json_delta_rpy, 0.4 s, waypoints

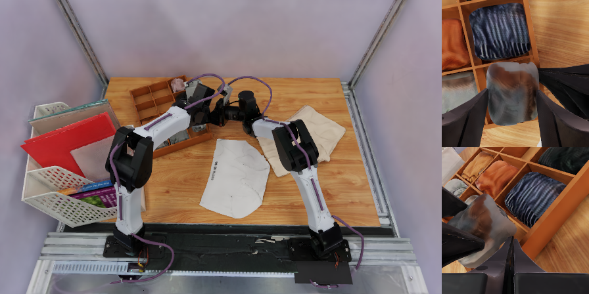R 492 88 66, 25 95 -17, 84 -30 -46, 0. L 466 120 100, 69 13 -72, 19 -98 0, 48. Camera -173 6 958, 51 2 -86, 2 -100 -1

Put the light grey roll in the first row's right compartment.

{"right": {"position": {"x": -1.3, "y": -0.9, "z": -14.5}, "rotation": {"roll": -2.0, "pitch": 1.4, "yaw": -1.1}}, "left": {"position": {"x": -2.8, "y": 2.4, "z": -39.4}, "rotation": {"roll": -0.4, "pitch": 4.6, "yaw": -0.3}, "grip": 0.42}}
